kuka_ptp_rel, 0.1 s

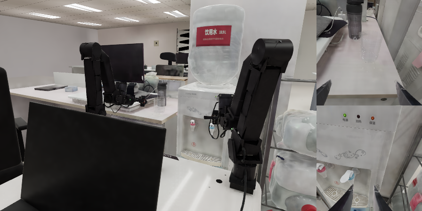R joints 30 76 6 58 17 2, 306 -183 106, 95 21 -24, 22 -97 2, 27. L joints 6 88 15 60 12 0, 369 310 109, 96 -9 -27, -7 -99 8, 88. Camera -551 -320 374, 85 47 -25, 48 -88 0

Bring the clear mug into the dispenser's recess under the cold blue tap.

R: PTP_REL {A1 1.66, A2 4.39, A3 1.46, A4 1.97, A5 0.65, A6 0.26}
R: GRIP(14.9)
L: PTP_REL {A1 -0.02, A2 3.93, A3 3.19, A4 -0.22, A5 0.78, A6 0.74}
